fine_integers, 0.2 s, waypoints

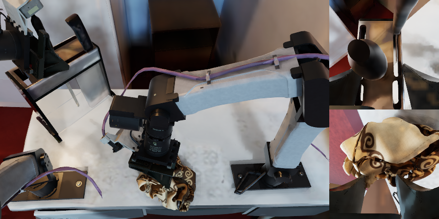R -10 -13 84, -30 10 -95, 90 -29 -32, 50. L 229 246 261, 61 -63 -47, -71 -70 2, 72. Camera -200 18 653, 56 -5 -82, -5 -100 3
-990,-1342,8443,-23129,-16915,2658,5042,22876,24577,26116,22132,-9069,13140,7216

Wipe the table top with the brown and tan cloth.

-306,-1994,6707,-23588,-17369,2594,844,22893,24588,26134,22125,-9095,13154,5820
